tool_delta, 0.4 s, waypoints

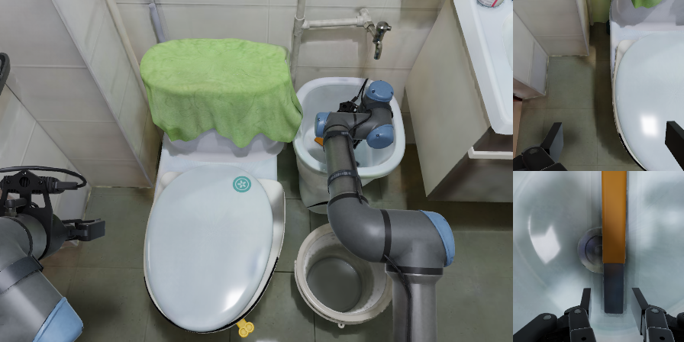R 335 1225 738, -9 100 -4, 66 9 75, 38. L -341 706 265, -2 88 48, 100 3 -1, 87. Camera 1523, 0 88 47, 100 0 0

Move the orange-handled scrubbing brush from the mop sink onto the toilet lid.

R496508562500500500501
